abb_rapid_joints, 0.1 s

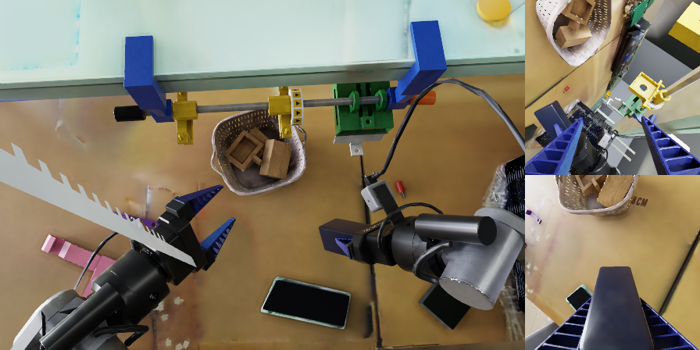R joints -37 -79 39 -126 -82 56 -60, 322 -166 156, 22 45 -86, 41 -85 -34, 51. L joints 3 42 -11 -147 40 47 -36, 361 69 268, 70 -60 -38, 61 22 76, 75. Camera 253 2 924, 24 0 -97, 0 -100 0
T_ROB_R: MoveAbsJ [-36.7,-78.7,39.1,-126.4,-81.7,56.4,-60.2], vmax, fine, tool0;
T_ROB_R: g_MoveTo 51.0;
T_ROB_L: MoveAbsJ [2.9,41.6,-11.1,-146.8,40.0,46.9,-36.3], vmax, fine, tool0;
T_ROB_L: g_MoveTo 75.0;

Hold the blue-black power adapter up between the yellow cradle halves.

T_ROB_R: MoveAbsJ [-36.6,-77.7,38.1,-125.5,-83.9,53.8,-65.1], vmax, fine, tool0;
T_ROB_R: g_MoveTo 9.7;
T_ROB_L: MoveAbsJ [5.3,37.2,-16.3,-145.9,37.0,42.5,-34.0], vmax, fine, tool0;
